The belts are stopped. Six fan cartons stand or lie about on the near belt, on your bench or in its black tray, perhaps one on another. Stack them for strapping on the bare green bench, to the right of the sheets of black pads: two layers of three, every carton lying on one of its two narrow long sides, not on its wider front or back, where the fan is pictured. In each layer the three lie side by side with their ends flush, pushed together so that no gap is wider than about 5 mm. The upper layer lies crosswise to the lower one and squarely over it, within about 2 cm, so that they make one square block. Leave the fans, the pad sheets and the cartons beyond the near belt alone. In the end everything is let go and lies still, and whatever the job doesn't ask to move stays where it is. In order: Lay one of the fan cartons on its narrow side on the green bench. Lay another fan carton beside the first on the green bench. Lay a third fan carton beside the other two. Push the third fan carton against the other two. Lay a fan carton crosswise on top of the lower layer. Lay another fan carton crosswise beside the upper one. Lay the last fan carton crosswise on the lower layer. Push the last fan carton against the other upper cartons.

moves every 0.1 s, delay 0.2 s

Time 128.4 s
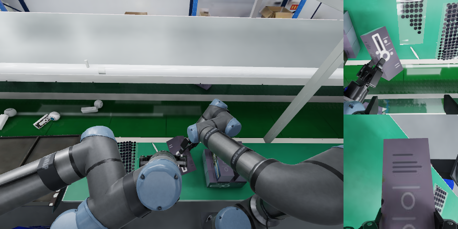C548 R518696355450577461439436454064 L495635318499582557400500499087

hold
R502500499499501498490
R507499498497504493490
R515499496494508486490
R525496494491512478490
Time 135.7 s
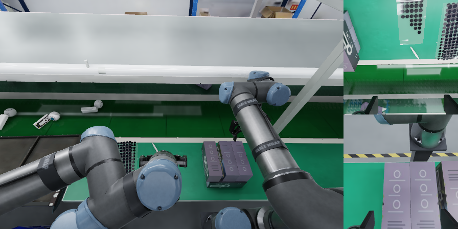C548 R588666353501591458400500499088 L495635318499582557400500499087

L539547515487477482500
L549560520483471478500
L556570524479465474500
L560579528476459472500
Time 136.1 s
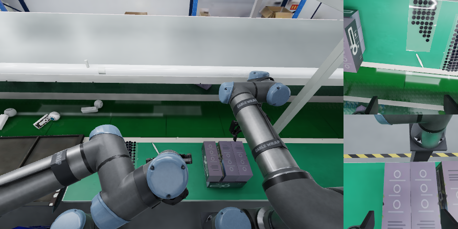C548 R589666353500591458400500499088 L501642320501586552401509487087

L563585531474455470500
L562588534472451470500
L560589536470449471500
L556587537469448472500
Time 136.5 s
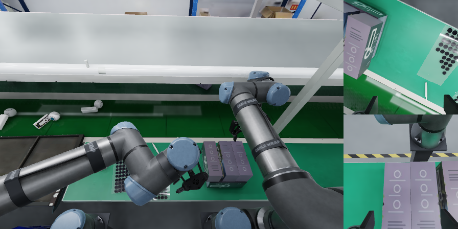C548 R589666353500591458400500499088 L515660327508593536415525454087

L551584537469449474500
L546579536469451476500
L539572535470454478500
L532563532472458481500
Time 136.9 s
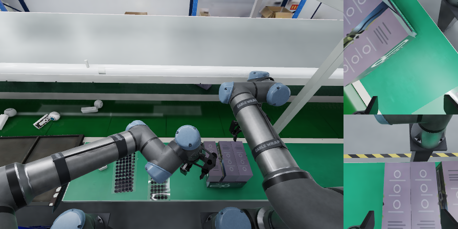C548 R589666353500591458400500499088 L529681336519596519449526418087

L526553528475464484500
L519542522479471487500
L513531516485479491500
L508520510490486494500
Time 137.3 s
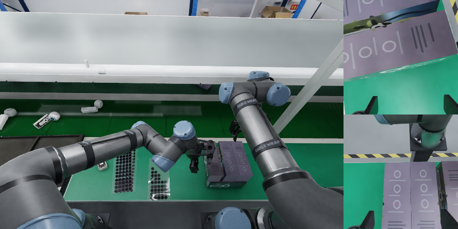C548 R589666353500591458400500499088 L537696343532595505485510402087

L504512506494492497500
L502507504497496499500
L501504502
L500502502
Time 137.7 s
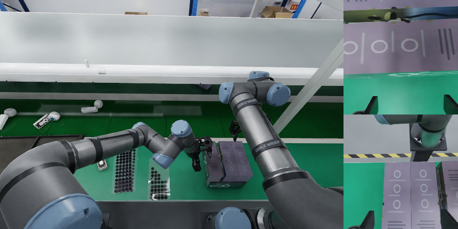C548 R589666353500591458400500499088 L540702346537593501499501400087

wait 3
L503505501
L506510502
L509514502
L511517501
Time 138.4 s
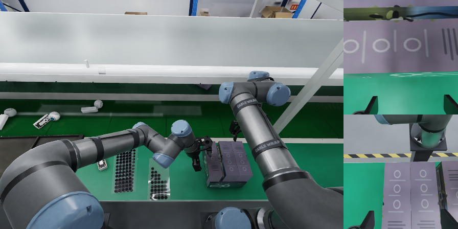C548 R589666353500591458400500499088 L540703347537593500500500400087

L514516501
L516515501
L518512500
L520508500
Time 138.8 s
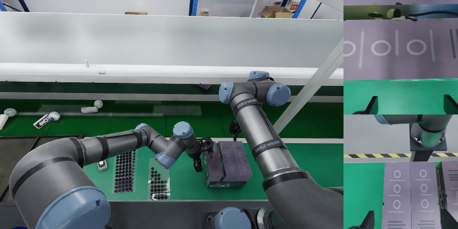C548 R589666353500591458400500499088 L542707347537593500501500400087

L521505500
L522503499
L520501499
L518501499
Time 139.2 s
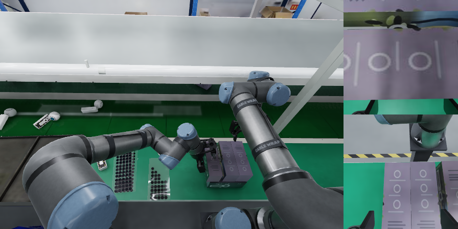C548 R589666353500591458400500499088 L547709348537593500501500400087

L514500499
L511500499
L508500499
L506500499
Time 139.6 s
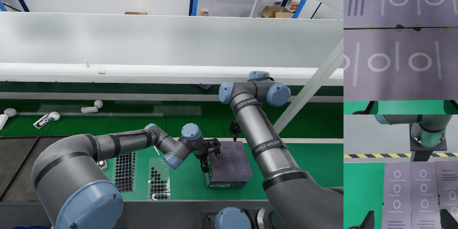C548 R589666353500591458400500499088 L551709348537593500501500400087

L501497499
L497493499
L489484499
L482475500
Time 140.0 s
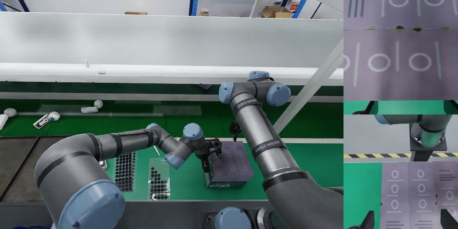C548 R589666353500591458400500499088 L552709348537593500501500400087

L479460500
L479447500
L482435499
L486427500
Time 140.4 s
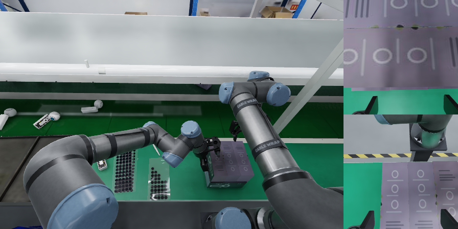C548 R589666353500591458400500499088 L549704347537593500501500400087

L490432500
L492439500
L494454499
L496467499
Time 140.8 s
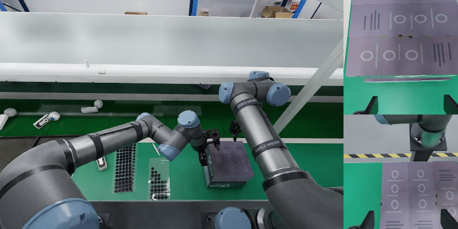C548 R589666353500591458400500499088 L546688347537593500501500400087

L498479499
L499487500
L499493500
L500496500
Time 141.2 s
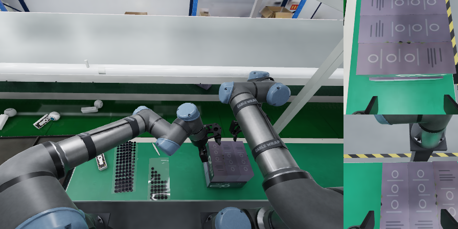C548 R589666353500591458400500499088 L544679347537593500501500400087

L500497500
L500498500
L500498500
hold
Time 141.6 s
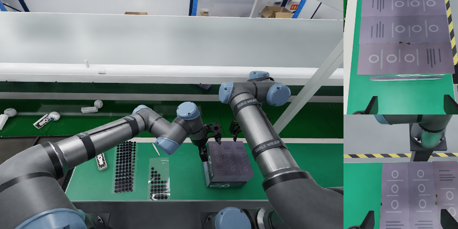C548 R589666353500591458400500499088 L544678347537593500501500400087

hold
hold
hold
hold
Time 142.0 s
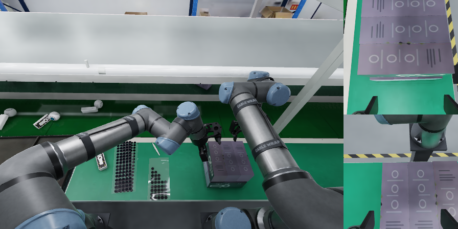C548 R589666353500591458400500499088 L544678347537593500501500400087

hold
hold
hold
hold
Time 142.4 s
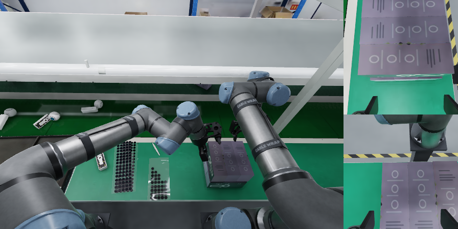C548 R589666353500591458400500499088 L544678347537593500501500400087

hold
hold
hold
hold
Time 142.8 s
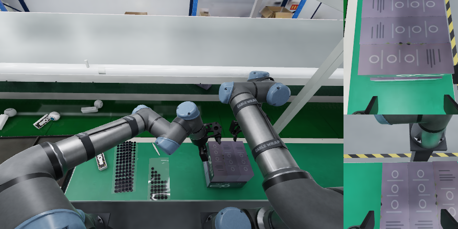C548 R589666353500591458400500499088 L544678347537593500501500400087

done
